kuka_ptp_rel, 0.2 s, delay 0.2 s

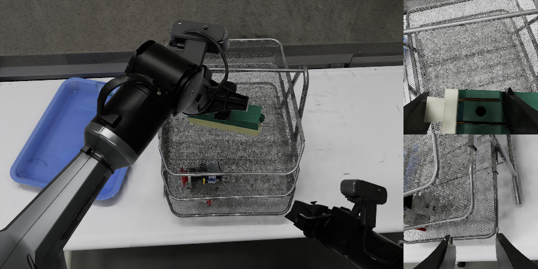R joints 30 68 -21 3 -7 41, 269 -140 123, 71 40 -58, 3 -84 -54, 36. L joints -35 103 -108 8 64 -20, 397 37 285, 55 -21 -81, -30 -95 4, 60. Camera 8 55 735, 58 -2 -82, -4 -100 0

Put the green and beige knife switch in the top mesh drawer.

R: PTP_REL {A1 0.06, A2 -0.15, A3 0.09, A4 0.32, A5 -0.09, A6 -0.45}
R: GRIP(35.6)
L: PTP_REL {A1 -0.08, A2 0.19, A3 -0.24, A4 0.17, A5 0.31, A6 0.05}
L: GRIP(19.8)
